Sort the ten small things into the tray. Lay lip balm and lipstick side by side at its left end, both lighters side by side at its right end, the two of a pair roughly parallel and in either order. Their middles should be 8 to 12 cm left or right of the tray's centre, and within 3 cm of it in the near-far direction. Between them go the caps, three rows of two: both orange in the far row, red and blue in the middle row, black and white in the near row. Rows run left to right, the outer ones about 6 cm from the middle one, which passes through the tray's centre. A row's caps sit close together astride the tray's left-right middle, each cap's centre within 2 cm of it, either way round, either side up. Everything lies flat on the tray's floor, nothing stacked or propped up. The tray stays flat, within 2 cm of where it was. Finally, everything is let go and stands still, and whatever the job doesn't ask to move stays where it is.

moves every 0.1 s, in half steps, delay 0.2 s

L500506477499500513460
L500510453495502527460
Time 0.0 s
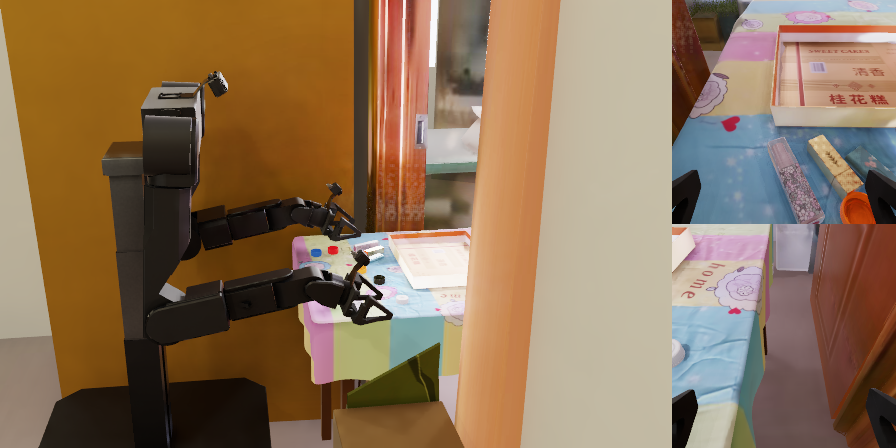C520 R530685625591538514516499401099e413680596 L516681740593534515516500401099e395680730

L508492452494504513460
L513478455496504506479
L503494463497502516494
L506496453495504515500
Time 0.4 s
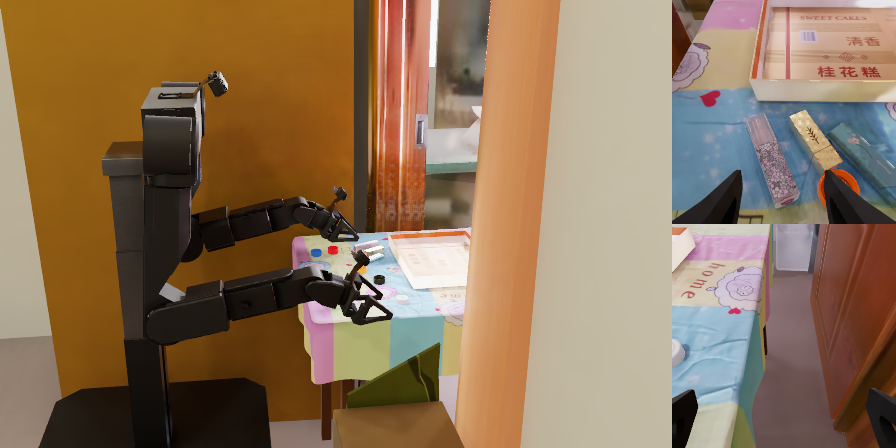C520 R530685625591538514516499401099e413680596 L515685735585550515517501401043e398681728

L509488462496504506500
L508492476498502505500
L505498479498502507500e517500506
L508498476498502507500e518498508
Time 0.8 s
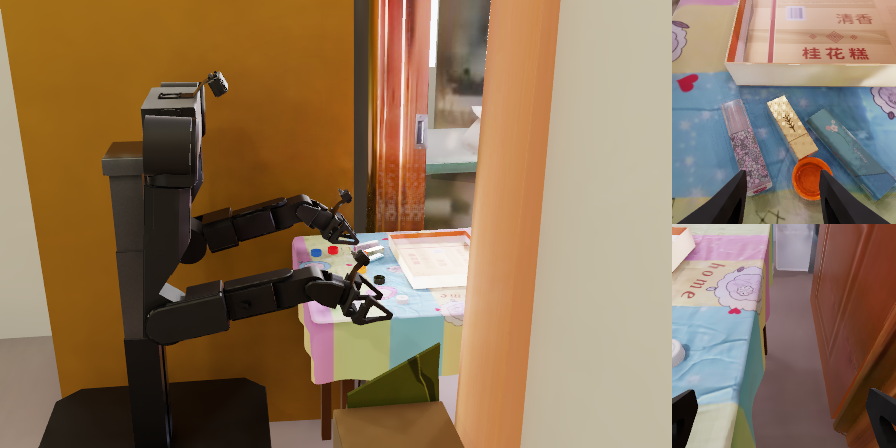C520 R530685625591538514516499401099e413680596 L515687729580558514516501401043e401681725

L506502476499504509500
L507502485498504507500
L505506485498502507500
L505508485499502509500
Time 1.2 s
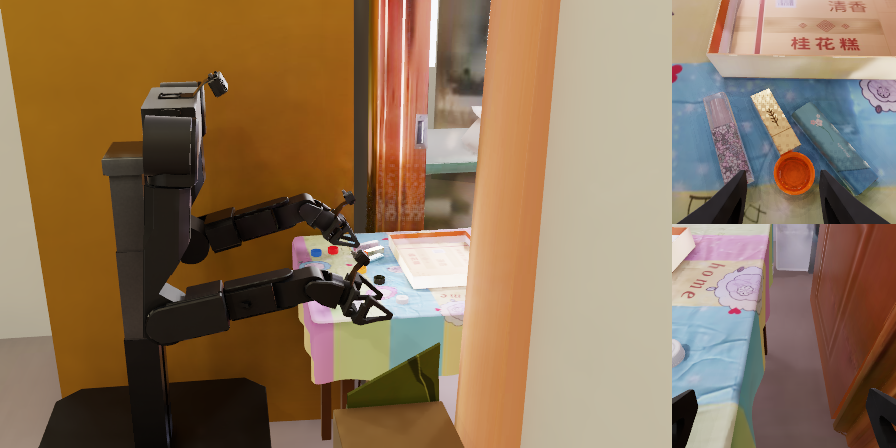C520 R530685625591538514516499401099e413680596 L515687726577563512516500401043e404681725

L503506486
L506500487e509498507
L505502490e505498507
L505502492
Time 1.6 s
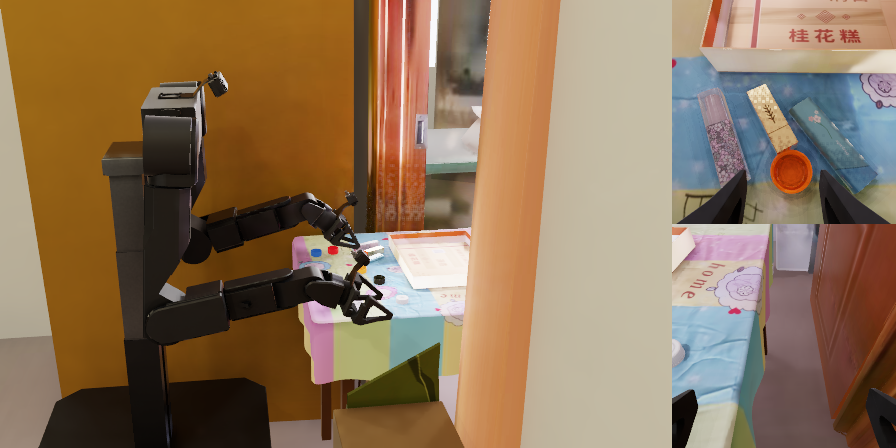C520 R530685625591538514516499401099e413680596 L515688725575565512516500401043e405681725

L503502497
hold
hold
hold
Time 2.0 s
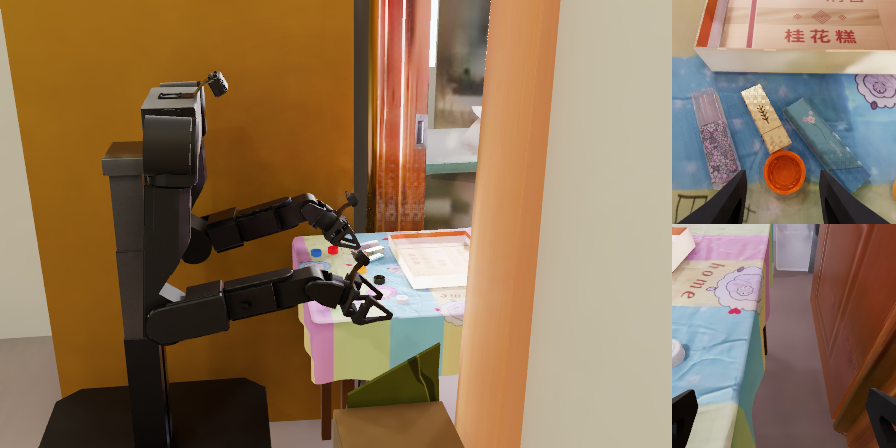C520 R530685625591538514516499401099e413680596 L516688724575565512516500401043e406681726

hold
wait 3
L504510500
L508520504
L508524504
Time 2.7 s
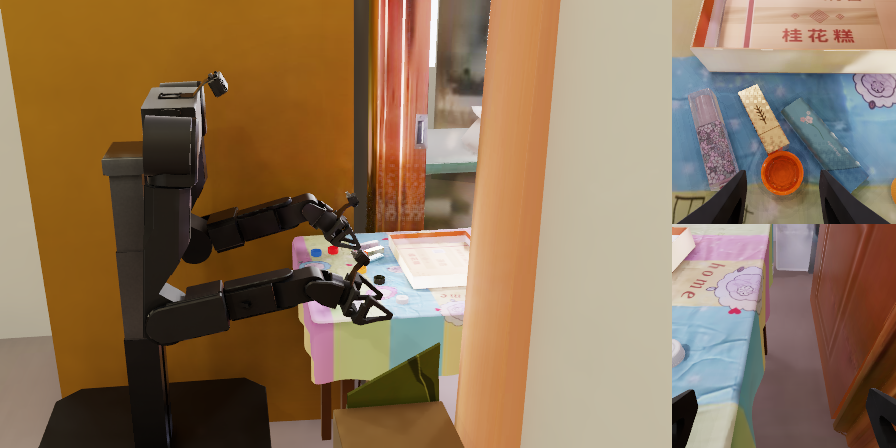C520 R530685625591538514516499401099e413680596 L516688724575566511515500401043e406681726

L506522504
L505516502
L505514502
L505514502e503498514
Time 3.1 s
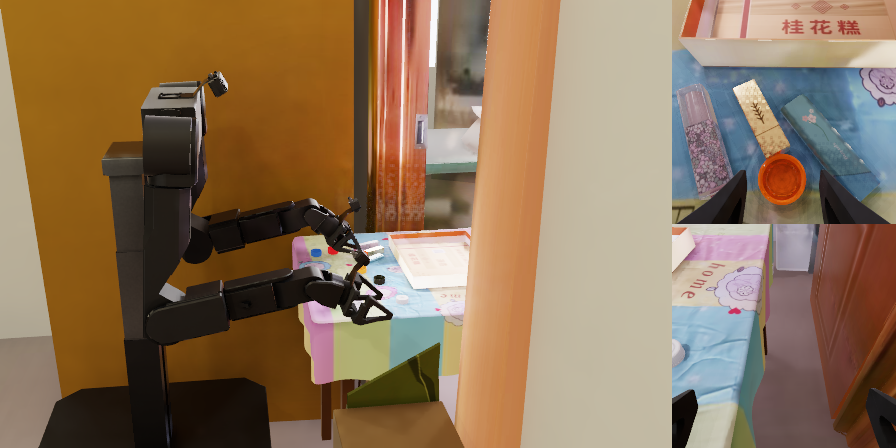C520 R530685625591538514516499401099e413680596 L517693724574566511515500401043e406681727

L505516502e503498514
L503510503
L502506499
hold
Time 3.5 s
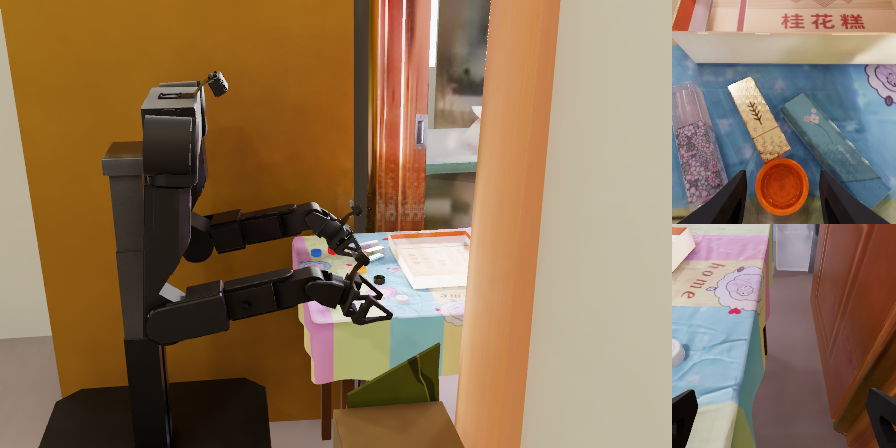C520 R530685625591538514516499401099e413680596 L518695724574566511515500401043e407681728

hold
hold
hold
L500500500499500498478
L500498500500500500478
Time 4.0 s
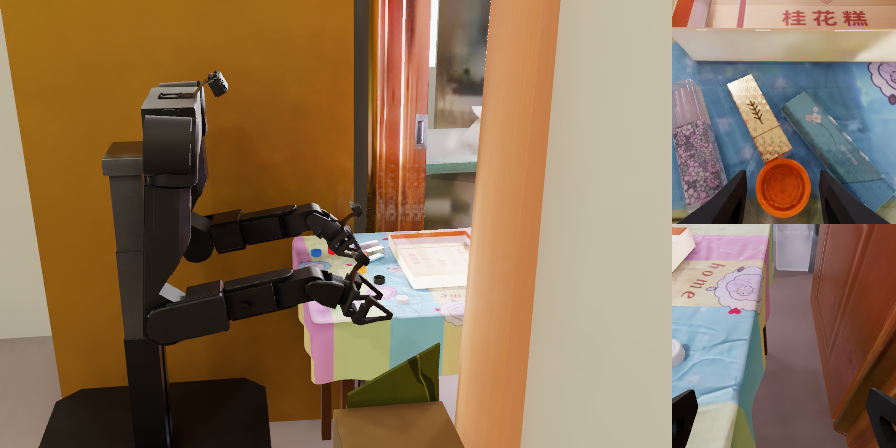C520 R530685625591538514516499401099e413680596 L519695724574566511515500401043e407681728

L497502499500500500489
L500500500500500500493
L497502499500500500493
L498500501500500500493
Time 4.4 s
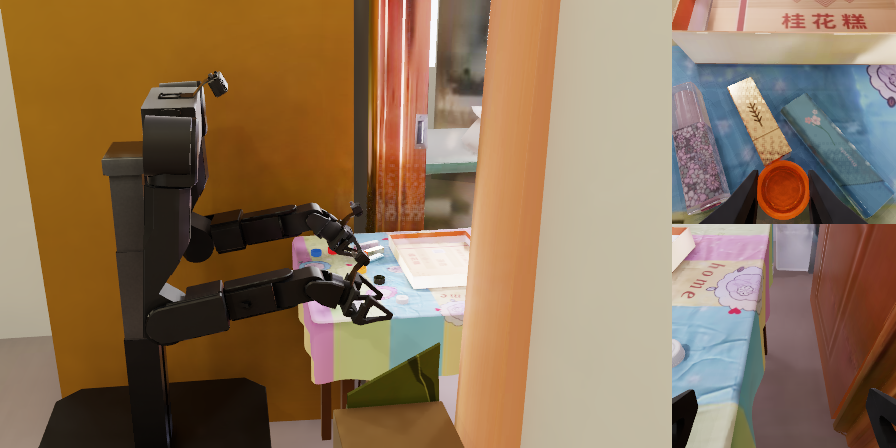C520 R530685625591538514516499401099e413680596 L519695724575565511515500401029e407681728

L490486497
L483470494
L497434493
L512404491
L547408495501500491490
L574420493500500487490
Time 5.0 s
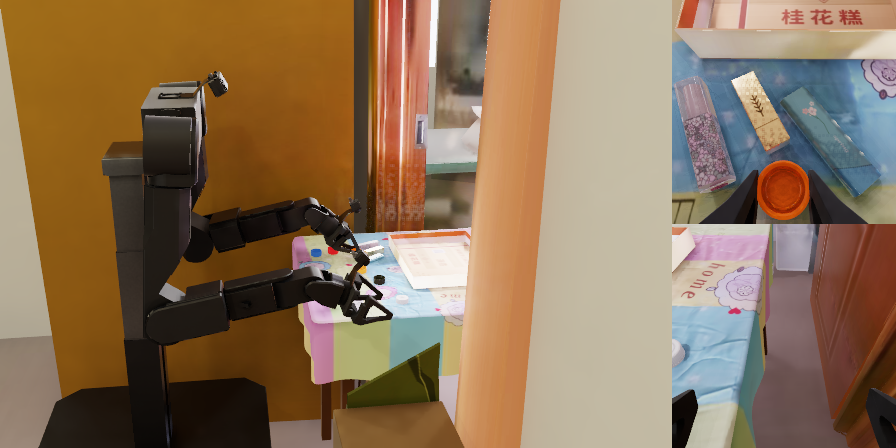C520 R530685625591538514516499401099e413680596 L516689724571570511515501401029e410680728

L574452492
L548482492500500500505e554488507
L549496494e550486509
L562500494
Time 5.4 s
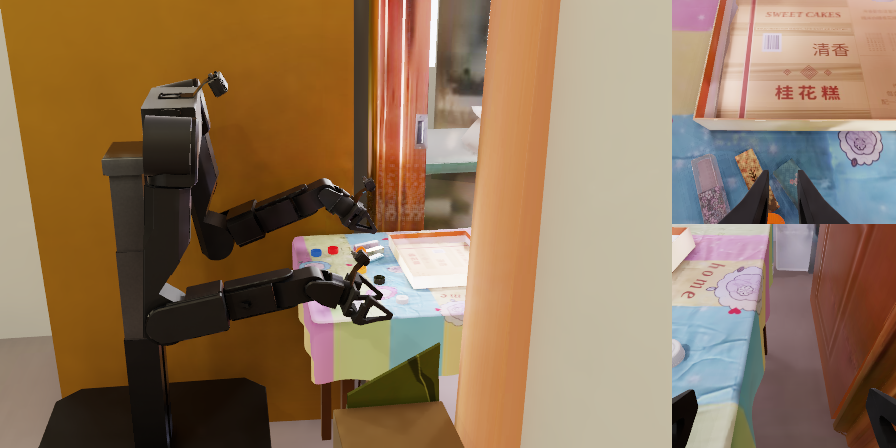C520 R530685625591538514516499401099e413680596 L530676723576564512516499401018e423679729

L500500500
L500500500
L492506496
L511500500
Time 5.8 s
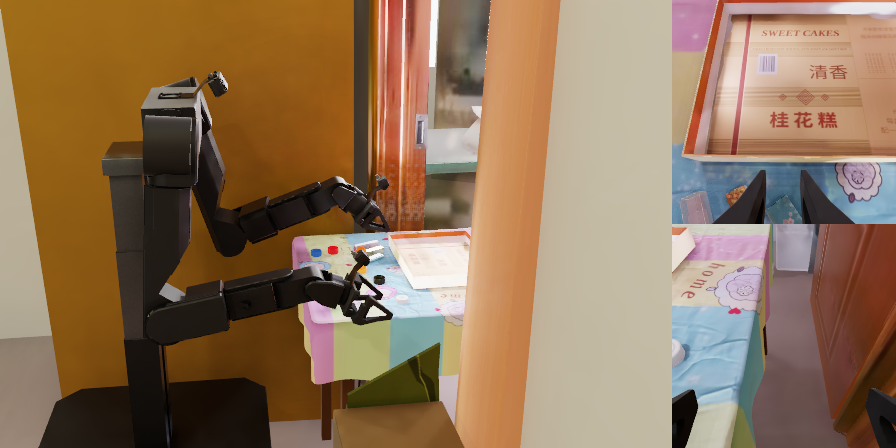C520 R530685625591538514516499401099e413680596 L533677723575565511515500401020e429677729

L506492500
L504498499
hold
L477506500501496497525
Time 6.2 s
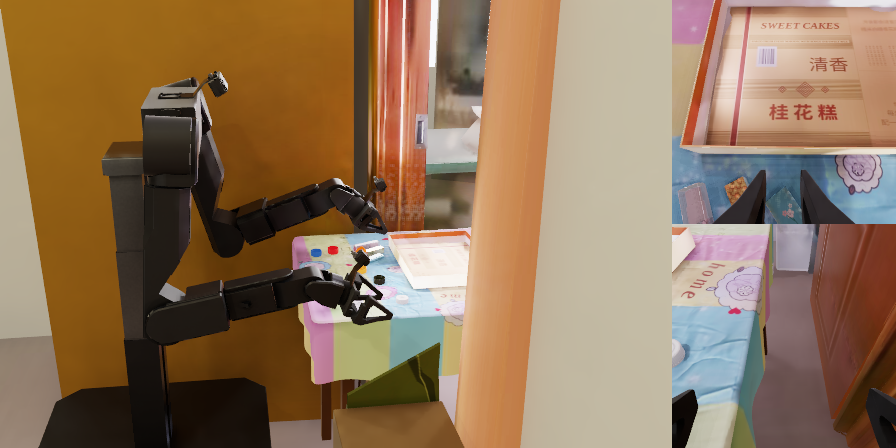C520 R530685625591538514516499401099e413680596 L534677723575565512515500401020e427678729

L450514504500490496525
L451516499501492497514
L454512496499494496500
L464496496499494492500
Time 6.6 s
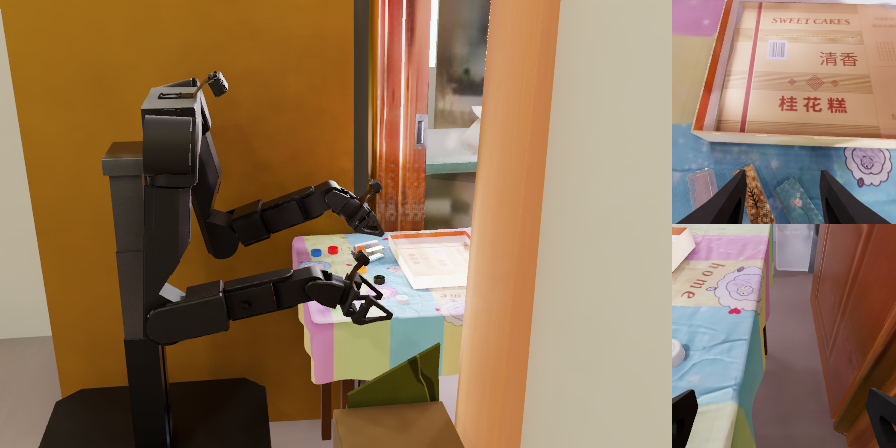C520 R530685625591538514516499401099e413680596 L528681724574566516520501402044e422679728

L458498497500492494500e457508499
L469506497e472504504
L481502494
L481502507502496495500
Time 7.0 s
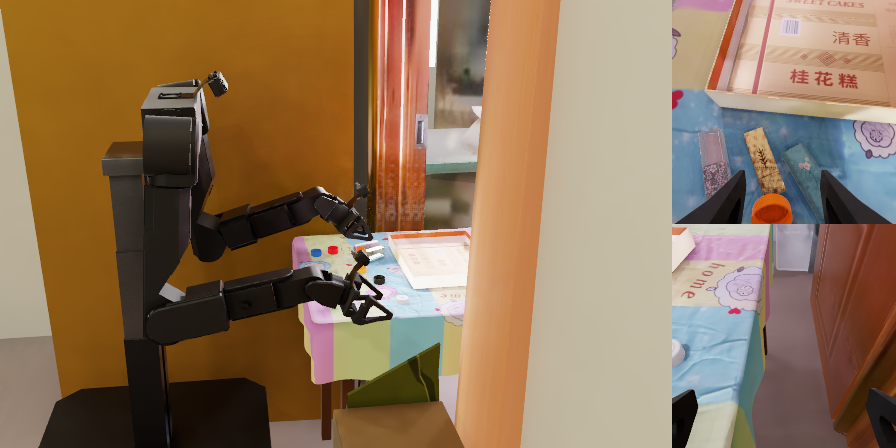C520 R530685625591538514516499401099e413680596 L523682723575564518524499403044e415680727

L475508507503496497500
L476512505502496499500
L482504504
L484502502501496497500
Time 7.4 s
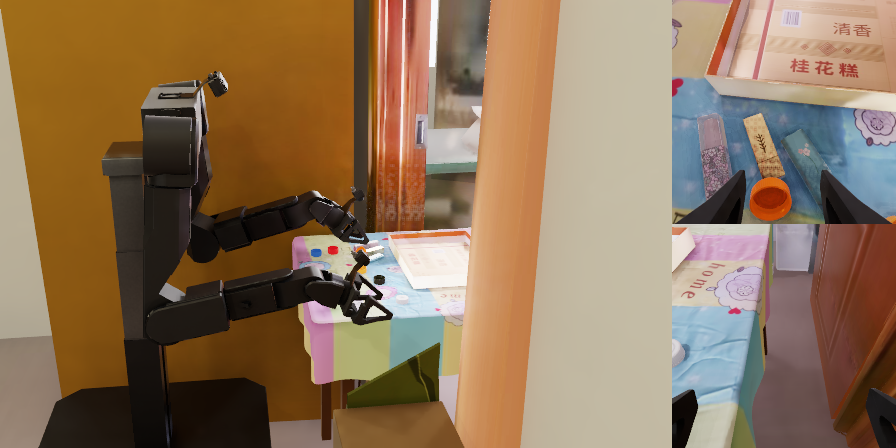C520 R530685625591538514516499401099e413680596 L520684724576562520526500403044e412681727

L482502503
L483504500e483500511
L489498500e489500511
L493494498
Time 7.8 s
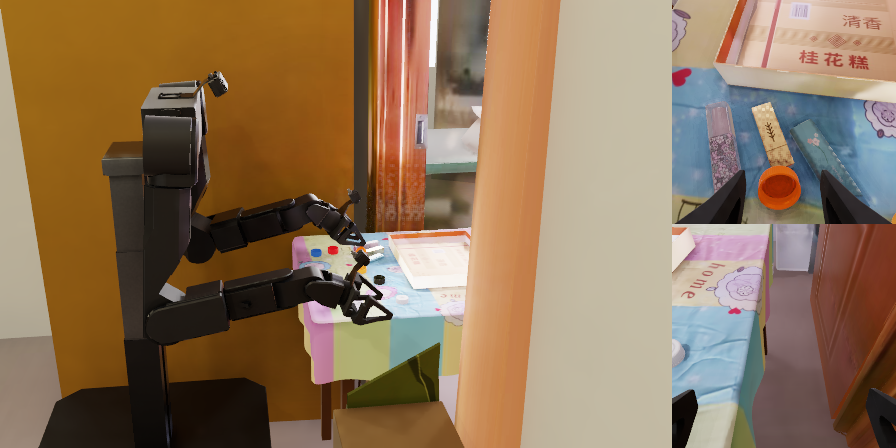C520 R530685625591538514516499401099e413680596 L518686725575562522529500404044e410681726

L493494505
L493494505
L493494505
L493496505
L495498504
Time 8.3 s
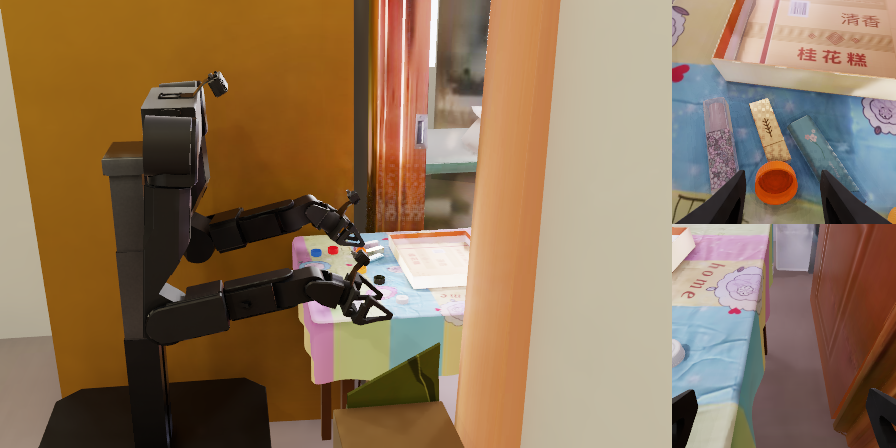C520 R530685625591538514516499401099e413680596 L518686724576562522528500404044e409681727

L496500501
hold
hold
hold
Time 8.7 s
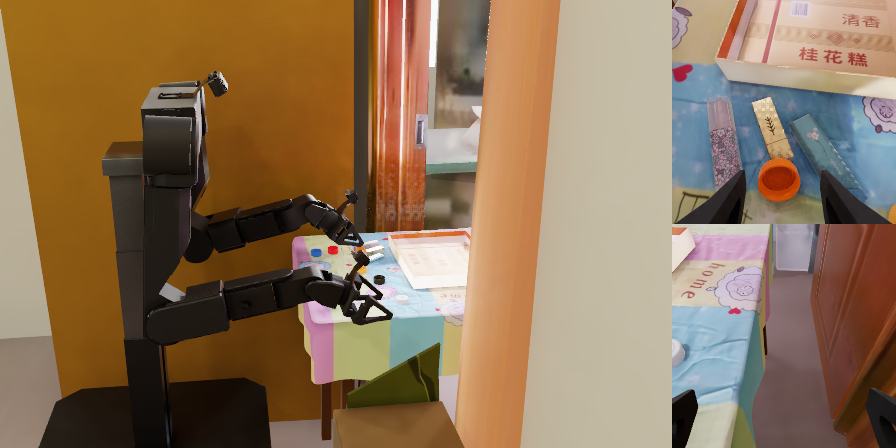C520 R530685625591538514516499401099e413680596 L517685724576561522528500404044e409681727

hold
L505512502499496498500
L510522505499492498500
L509532501499494503500
L507536497498496505500
L509528495
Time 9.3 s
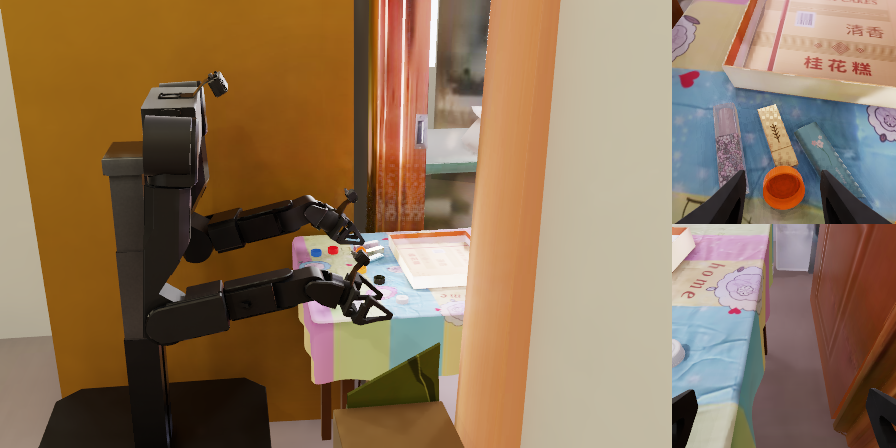C520 R530685625591538514516499401099e413680596 L518687726577559524530500405044e409681727

L509526495e510498505
L511526494e512498508
L512524493
L513520501
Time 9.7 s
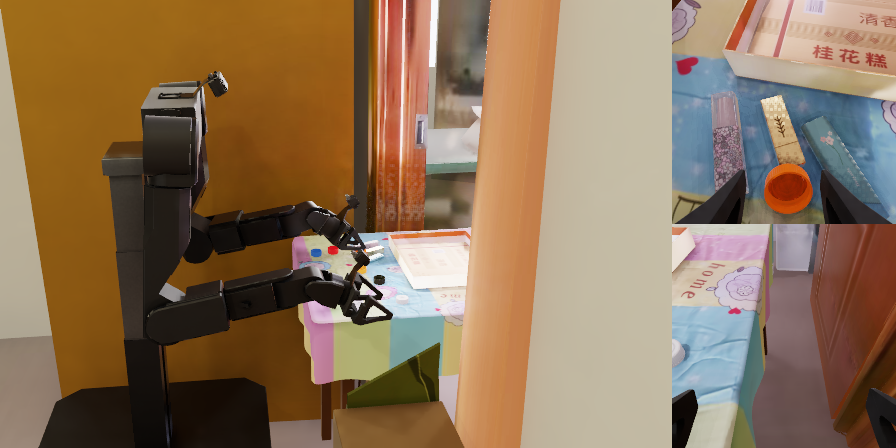C520 R530685625591538514516499401099e413680596 L518691725576560525532499405044e409681727

L511514500
L509510501
L508506499
L508506499
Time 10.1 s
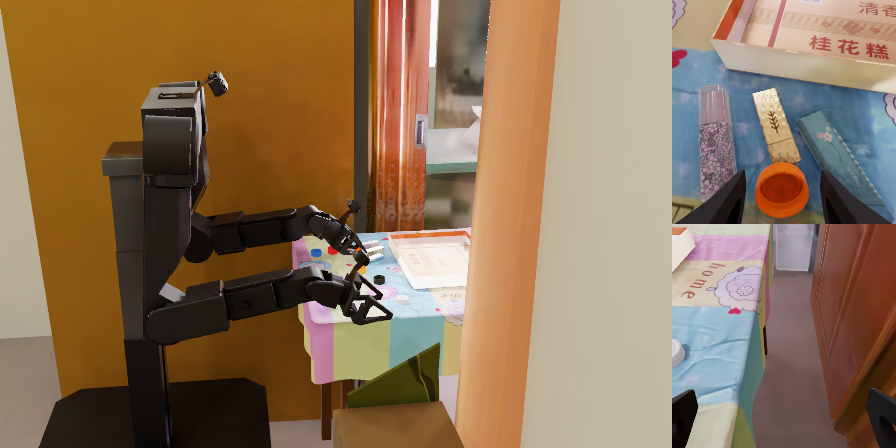C520 R530685625591538514516499401099e413680596 L519693726576560525532499405044e409681727

L508504499
L508504499
L506502500
L502504499
hold
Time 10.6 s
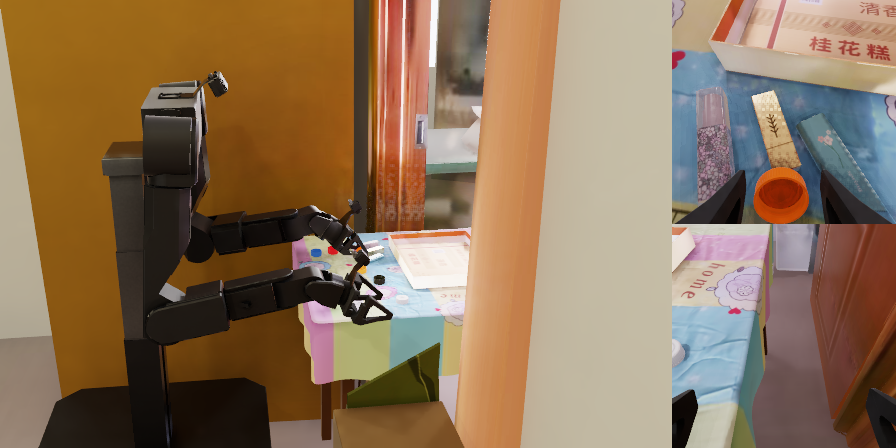C520 R530685625591538514516499401099e413680596 L520693726576560525532499405044e410681727

hold
hold
hold
L500500500500500500476
L500500500500500500476
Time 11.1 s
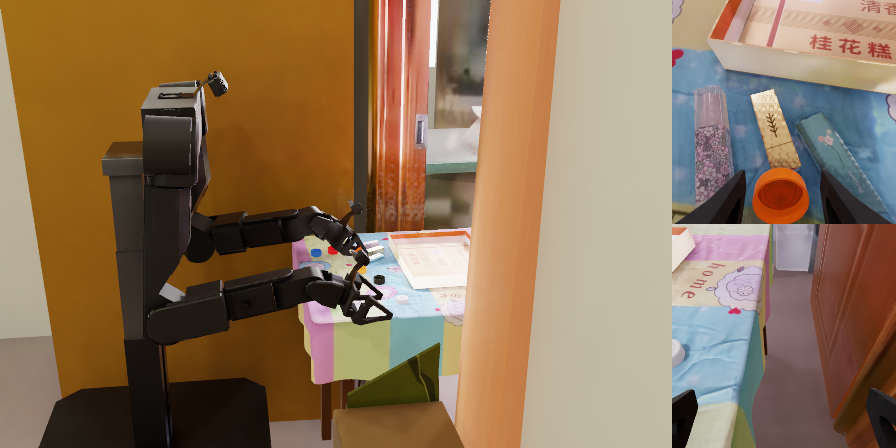C520 R530685625591538514516499401099e413680596 L520693726576561525532499405044e410681727

L500500500500500500487
L499500498500500500493
L500500500500500500493
L500500500500500500493
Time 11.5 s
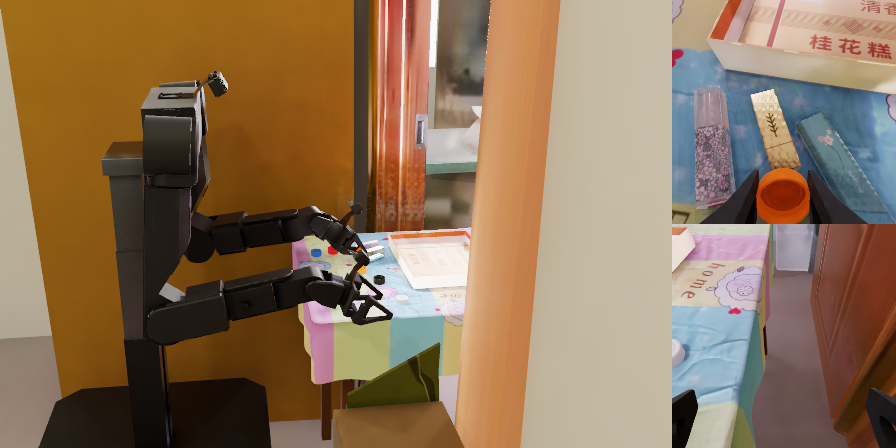C520 R530685625591538514516499401099e413680596 L520693726576561525532499405028e410681727

L495484498
L488470496
L516446492502504499490
L550426492501506497490
L578428498502506495490
L581448499503506497504
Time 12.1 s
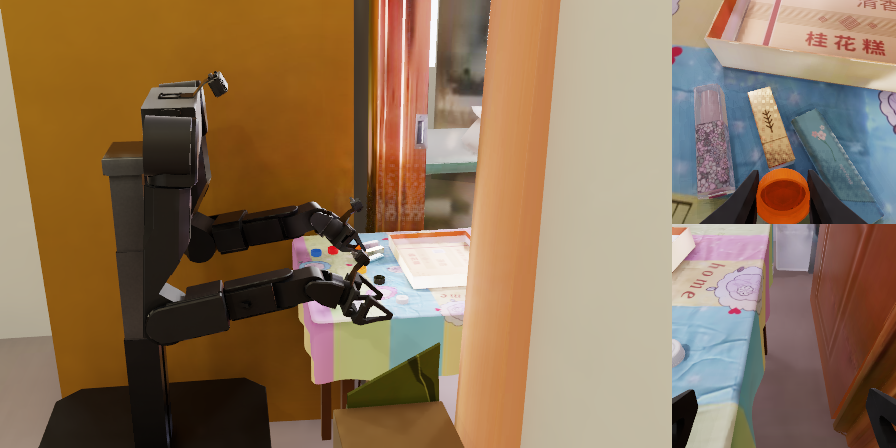C520 R530685625591538514516499401099e413680596 L523688724574564523530499405028e415680728

L565484497500504504500
L564496493498504505490
L570494493500504504490
L571490490499504503490e570472506
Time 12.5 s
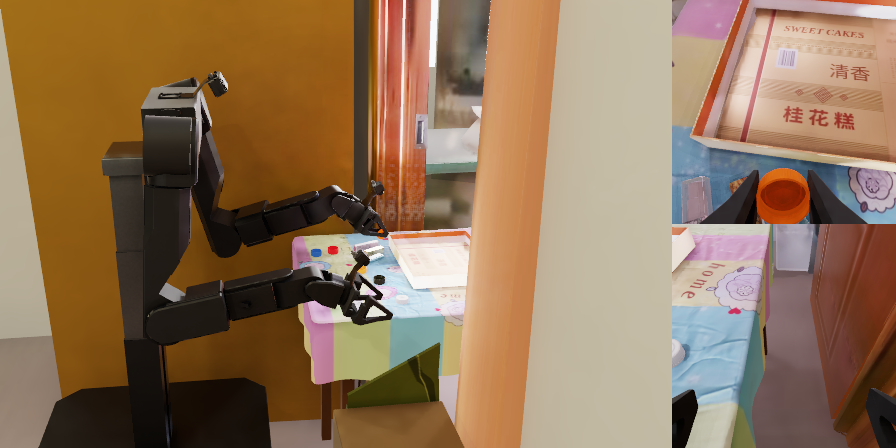C520 R530685625591538514516499401099e413680596 L537679725575562521527500404028e431676730

L572494488497506503504e569470506
L571498490501506504500
L569502496500504504490
L569506491498504505490
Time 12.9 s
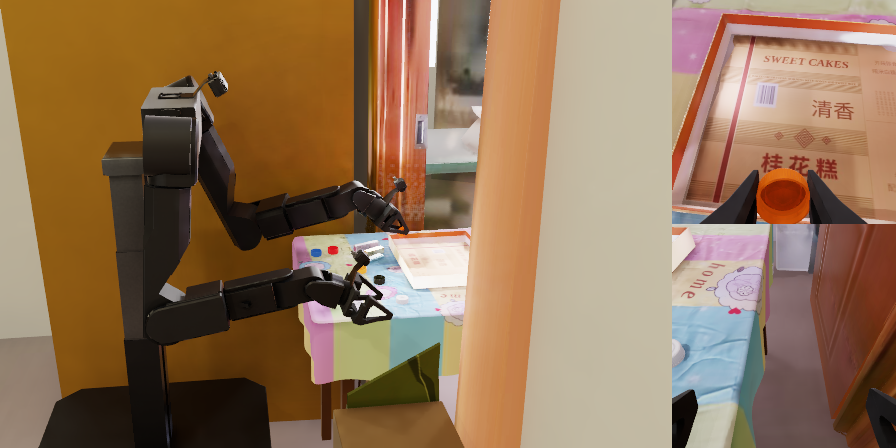C520 R530685625591538514516499401099e413680596 L552677724575563518524500403028e444670731

L572508488498504505490
L570510488498504505504
L569518491498504505500
L570526493498504505490
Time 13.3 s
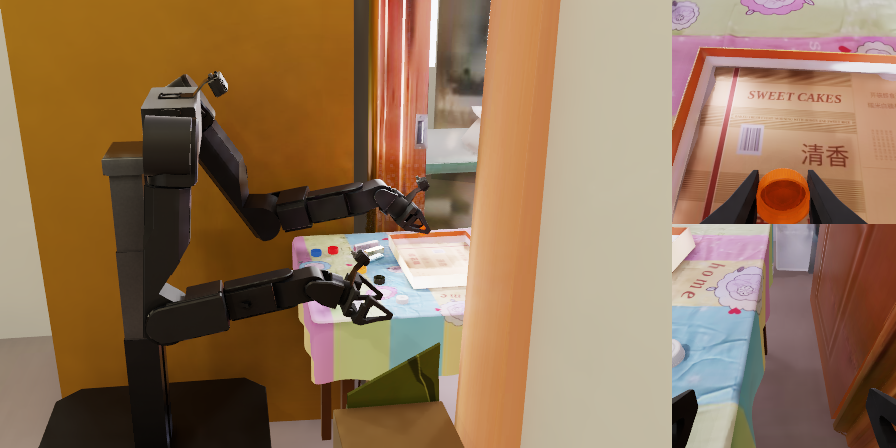C520 R530685625591538514516499401099e413680596 L566676723575564516520501402028e456662731

L565530491498504507490e562444496
L550538492496504508504e552450497
L537542495503504507500
L524550495501502508490
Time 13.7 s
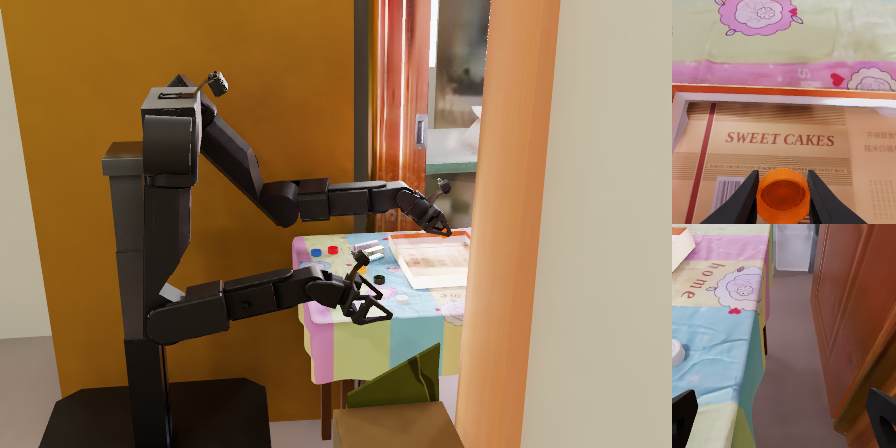C520 R530685625591538514516499401099e413680596 L580678722576564512517499401028e467653730

L518544485498504507490
L515530484498504505490
L510516488497502503504
L506514487
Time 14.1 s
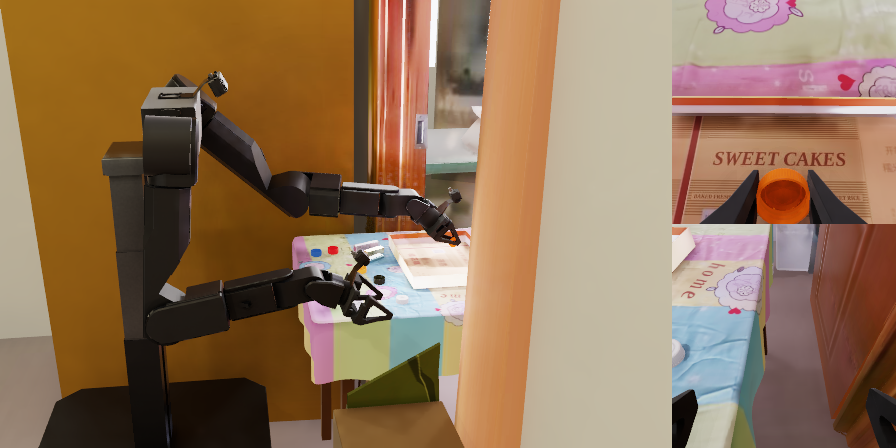C520 R530685625591538514516499401099e413680596 L584686723574567512515501401028e473647730

L505516485498502501490
L505518485
L505516485496500501504
L506516487
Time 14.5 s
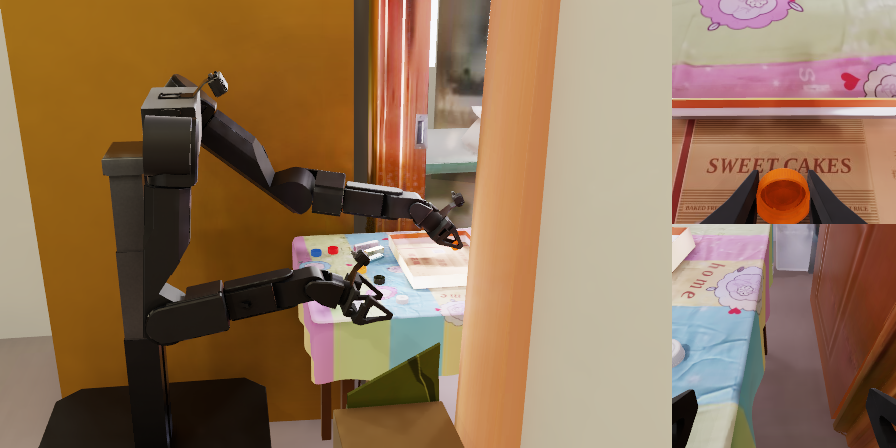C520 R530685625591538514516499401099e413680596 L586688723573567512515502401028e475645730

L505514485498502501490
L503510484
L501504485498502501504
L502500482
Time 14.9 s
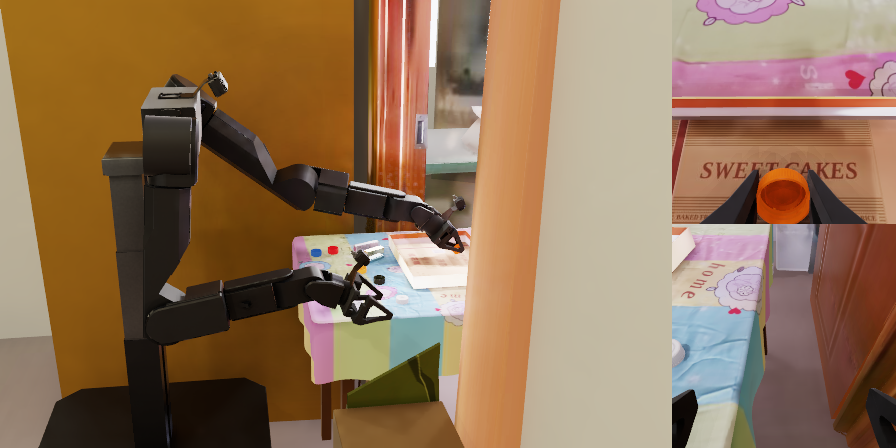C520 R530685625591538514516499401099e413680596 L586691724573567512515502401028e476643729

L502498482497502499490
L502498482
L501498487497500499504
L500498494
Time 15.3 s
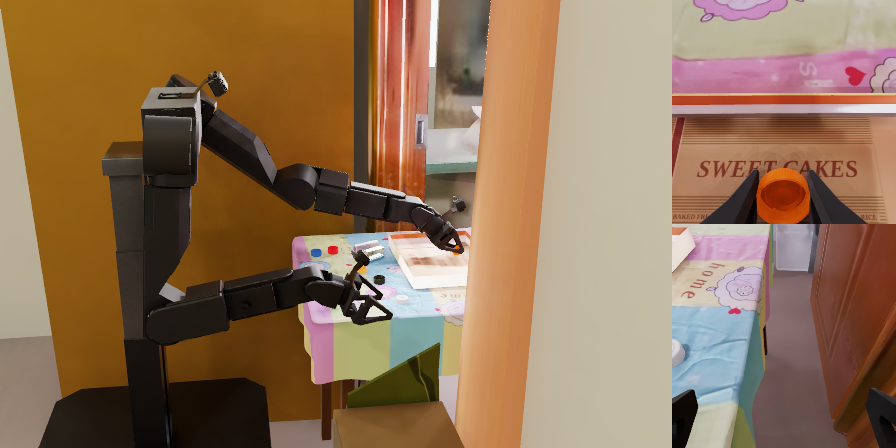C520 R530685625591538514516499401099e413680596 L587691723573567511514501401028e476643729

L499500498500500500490
Le502494506
L500502500500500500504
L501498508
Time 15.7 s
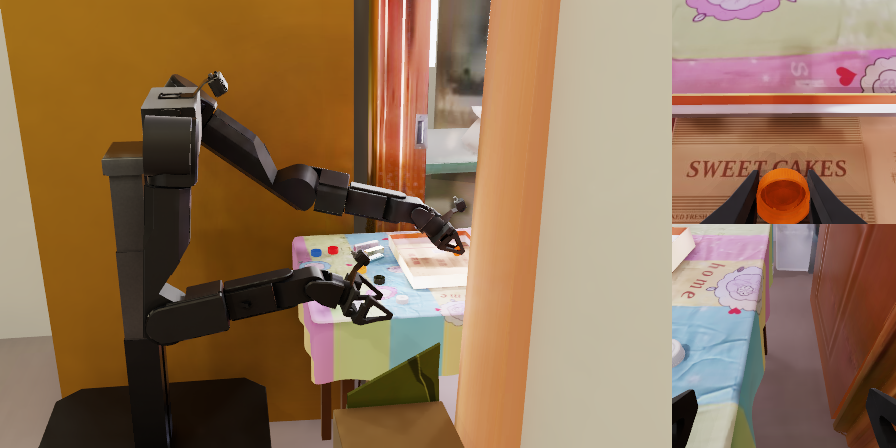C520 R530685625591538514516499401099e413680596 L586691720573568509515497401028e477643728

L501496508500498500490
L501496508
L501498508
L500498506500500500504
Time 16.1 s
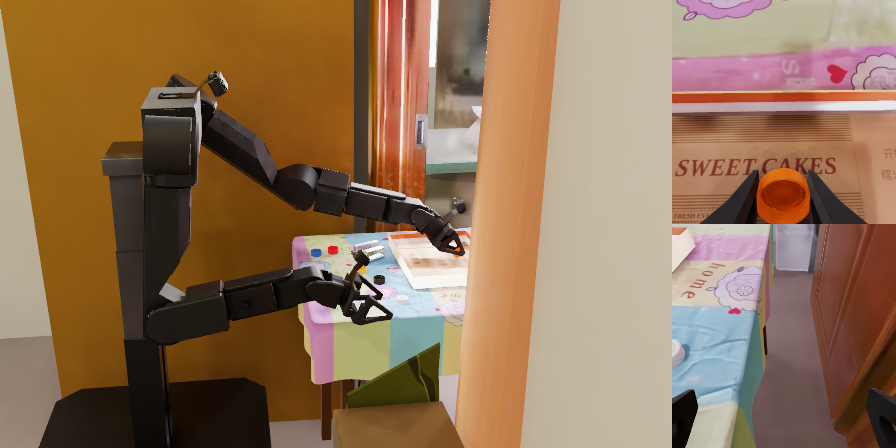C520 R530685625591538514516499401099e413680596 L587691720573567510514500401028e477642728

L500498506
L499502503500500500490
hold
L499500498500500500504
